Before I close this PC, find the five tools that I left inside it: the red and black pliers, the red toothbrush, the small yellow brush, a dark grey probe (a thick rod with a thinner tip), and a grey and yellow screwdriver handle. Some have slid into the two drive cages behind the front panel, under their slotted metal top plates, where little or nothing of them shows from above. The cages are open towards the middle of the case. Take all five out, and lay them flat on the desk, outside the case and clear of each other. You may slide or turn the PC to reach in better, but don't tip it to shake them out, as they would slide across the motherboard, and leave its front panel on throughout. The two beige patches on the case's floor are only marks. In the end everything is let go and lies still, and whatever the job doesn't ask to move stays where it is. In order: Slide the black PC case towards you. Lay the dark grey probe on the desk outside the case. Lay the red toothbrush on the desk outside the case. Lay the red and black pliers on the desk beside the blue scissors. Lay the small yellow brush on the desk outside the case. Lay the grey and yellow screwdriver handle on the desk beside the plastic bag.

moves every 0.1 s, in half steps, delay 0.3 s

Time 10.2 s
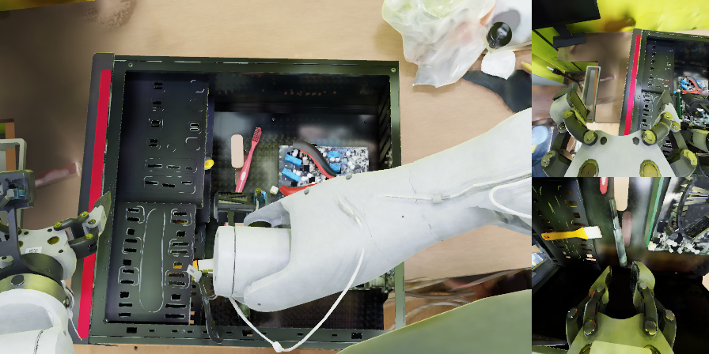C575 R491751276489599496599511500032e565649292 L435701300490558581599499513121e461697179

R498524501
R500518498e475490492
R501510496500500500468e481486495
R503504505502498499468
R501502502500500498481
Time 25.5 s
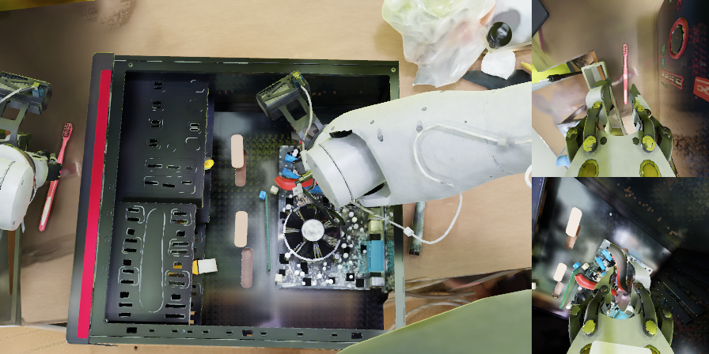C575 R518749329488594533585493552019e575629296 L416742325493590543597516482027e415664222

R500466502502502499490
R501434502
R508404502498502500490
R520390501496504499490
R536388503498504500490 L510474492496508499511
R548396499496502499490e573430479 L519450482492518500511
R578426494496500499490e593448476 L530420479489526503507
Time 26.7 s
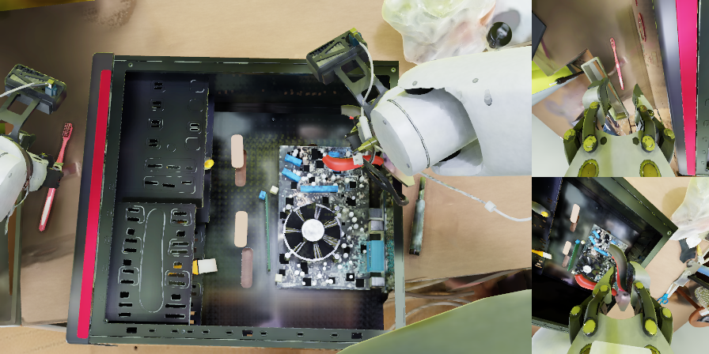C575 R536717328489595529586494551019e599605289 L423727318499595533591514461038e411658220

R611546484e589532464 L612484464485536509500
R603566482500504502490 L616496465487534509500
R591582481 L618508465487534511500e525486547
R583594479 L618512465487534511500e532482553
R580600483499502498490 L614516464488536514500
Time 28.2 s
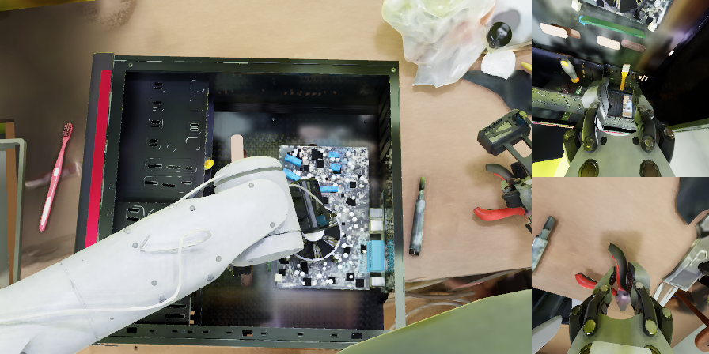C575 R595764320486594532585495552018e628631280 L486737290482598504524508403038e433653247

R500504498 L494508501
R504502499
R504502499
R504502499
hold
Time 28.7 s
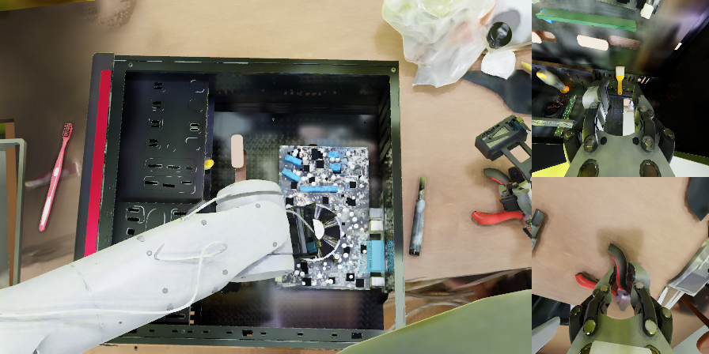C575 R596767320486594531585495553018e628634281 L483746286478598502516506401038e435652248

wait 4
L496528501
L489558501
L483570494
L481564493498502501500e513516499
L481548495e508508500
L480536497
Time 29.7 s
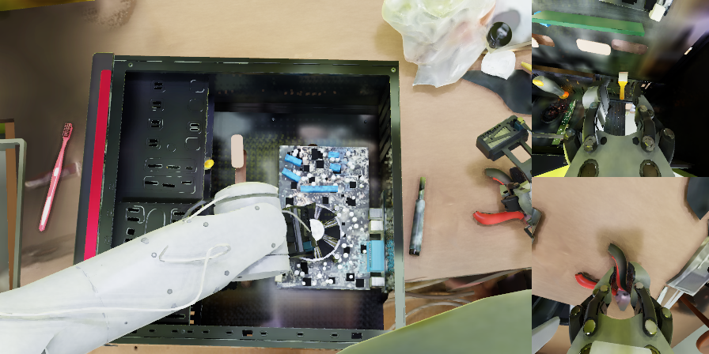C575 R596767320486594531585495553018e628634281 L482753288478598503515507401038e436654247

L488524499
L495516495
R500500500500500498514 L499508496500500498462
R500500500500500498513 L501504496500500498462
R498500500500500500510 L499504496498498500476
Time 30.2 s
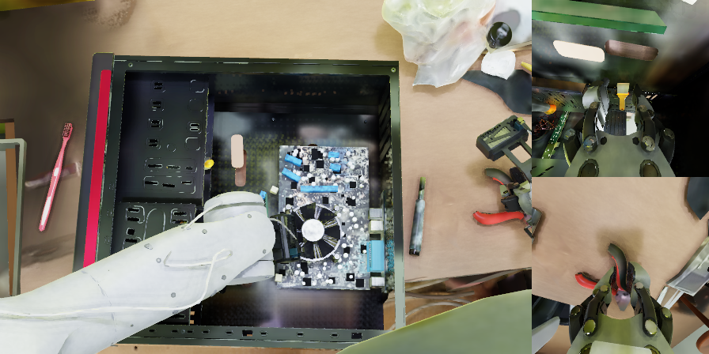C575 R596767320486594531585495553018e628634281 L478762288478597503515506401038e438657247

L499502496498498500483
L499502496500500500483
L499502496500500500483
L499502496
R502482492 L513492497498496500490
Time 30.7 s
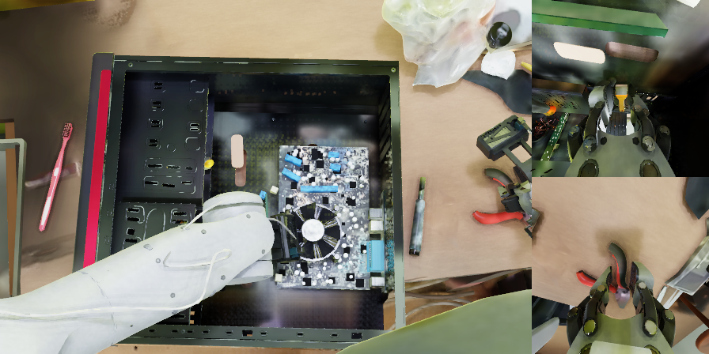C575 R597767320487594531585494552030e628634280 L478763288478598503515506401019e438658247

R505462487 L528482497498494501490
R506426493 L546466505500492500490
R501400502 L553454509500490498490
R495394511e561454427 L534466511500494498490e518476519
R495400511e559466422 L514486510e510476517
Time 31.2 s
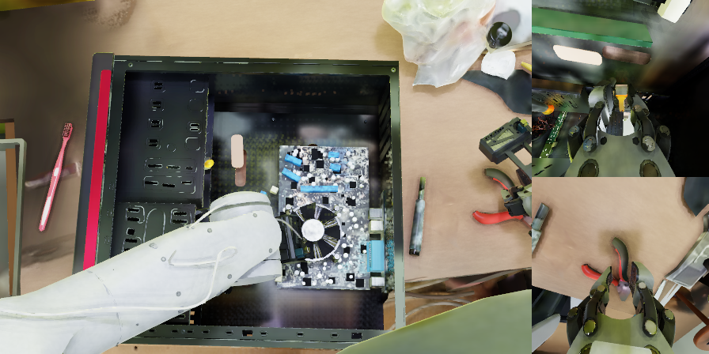C575 R597762317487594530584494553030e631631278 L481761286478597501518505402019e439657247

R495440511505504505500 L498496510
R495476511505502503500 L498496508
R501496502 L502494507
L502494507
L503496505
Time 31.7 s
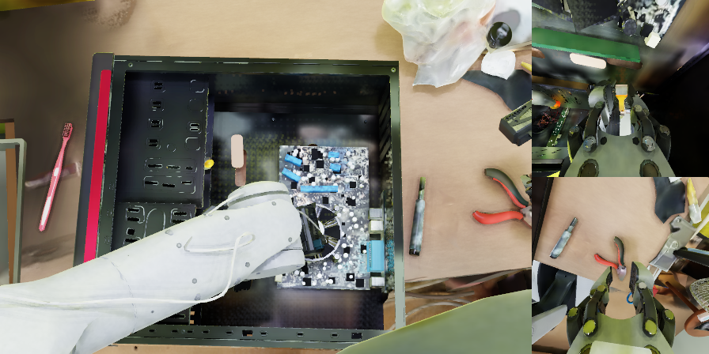C575 R597743318487594531585494553030e642621265 L486757287478598499522504403018e442655250

hold
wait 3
L522478501500494500490
L545456503498488500490
L565432506497486497490
L568420507497482497490e536456528
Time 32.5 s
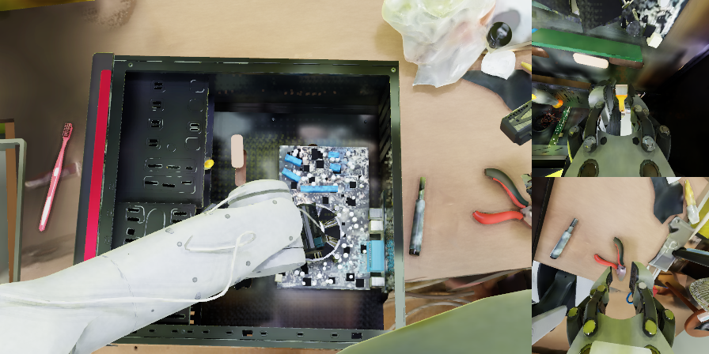C575 R597743318487594532585494553030e642621264 L487755288478598499523504403018e443653251

L566410510499478496490e534446529
L556406514499478498490
L530414512497480497490
L512420511499480498490
L468436513499478496490e463442501
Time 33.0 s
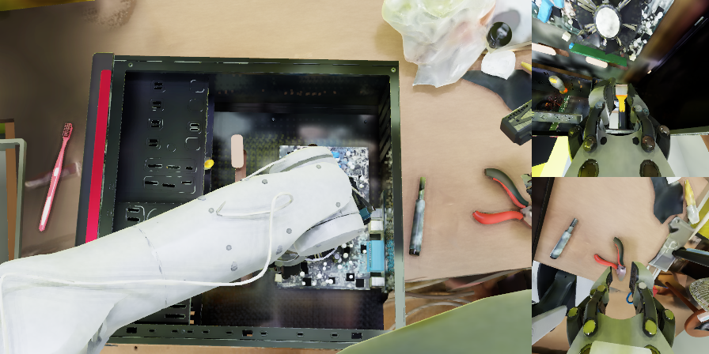C575 R597743318487594532585494553030e642621264 L502737288482598493539501408018e449646256

L437448513499478494490e440436491
L397462518502478499490
L387470513503478497490
R475486502502494500511 L382480510501478494490
R452474504503486503511 L384484510502480492490e420462456
